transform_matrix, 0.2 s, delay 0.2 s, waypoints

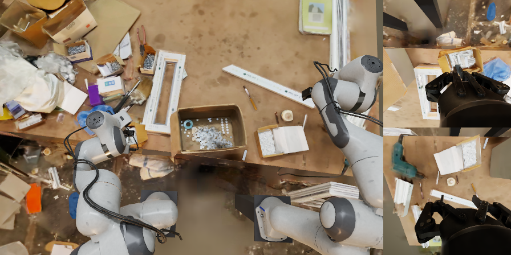R 530 -404 310, 0 0 -100, 8 100 0, 87. L 353 477 179, 2 -2 -100, 7 100 -2, 12. Camera 174 135 1285, 20 1 -98, 4 -100 0
right matrix: -0.997 0.081 -0.004 0.530 0.081 0.997 0.005 -0.404 0.004 0.004 -1.000 0.310; gripper: 0.087
left matrix: -0.998 0.067 0.021 0.353 0.066 0.998 -0.023 0.477 -0.022 -0.022 -1.000 0.179; gripper: 0.012

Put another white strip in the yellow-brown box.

right matrix: -0.996 0.086 -0.005 0.530 0.086 0.996 0.010 -0.405 0.005 0.010 -1.000 0.310; gripper: 0.088
left matrix: -0.986 -0.158 0.055 0.362 -0.158 0.987 0.005 0.511 -0.055 -0.004 -0.998 0.125; gripper: 0.000
